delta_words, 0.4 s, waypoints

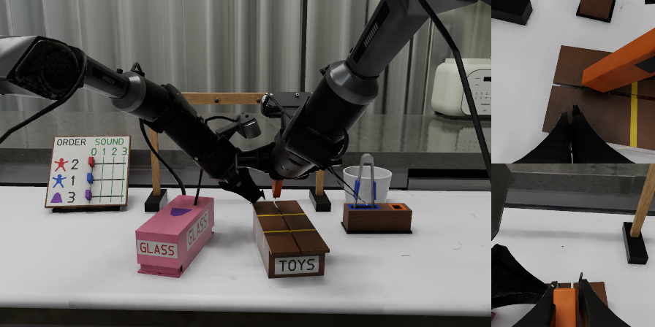R 57 192 717, -11 42 90, 99 1 11, 12. L 13 251 754, 66 73 17, 25 0 -97, 0. Camera 323, 0 25 97, 100 0 0

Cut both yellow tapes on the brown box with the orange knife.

R left 1 down 6 away 3 tipaway 1 tipright 1 close 12 L tipaway 0
